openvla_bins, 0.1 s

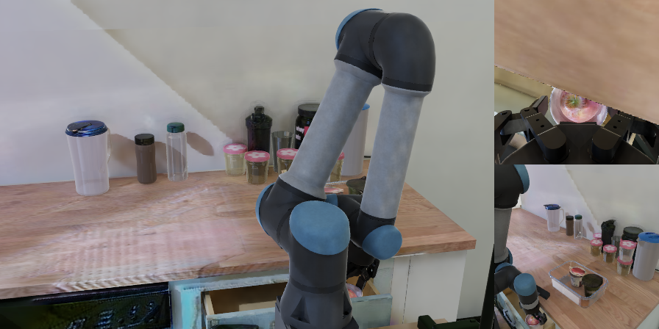R 252 324 1419, -22 87 43, 87 -3 50, 85. Camera 710, 0 -94 -35

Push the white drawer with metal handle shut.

129 125 126 128 128 128 255
